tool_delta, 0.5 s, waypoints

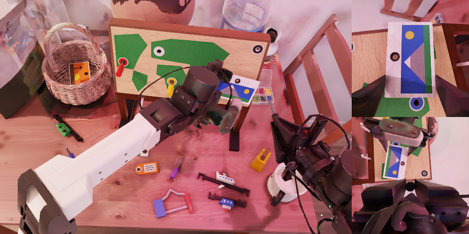R 217 505 296, -36 22 91, 9 -96 27, 14. L 128 579 442, 53 47 70, -24 88 -41, 67. Camera 849, 3 85 52, 100 -3 0

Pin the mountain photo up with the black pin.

R496536524500500500486 L521435505529505492460
